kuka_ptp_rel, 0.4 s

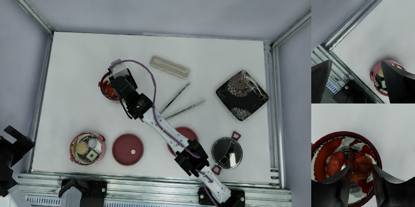R joints 47 148 134 -21 14 9, 484 166 117, 72 43 -54, 52 -86 1, 37. L joints 46 61 72 -62 0 0, 170 488 256, 44 46 -77, 72 -69 0, 90. Camera 197 -1 1009, 21 1 -98, 6 -100 0

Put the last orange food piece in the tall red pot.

R: PTP_REL {A1 -0.07, A2 1.40, A3 1.00, A4 -1.11, A5 -0.26, A6 -0.08}
R: GRIP(0.0)
L: GRIP(90.4)
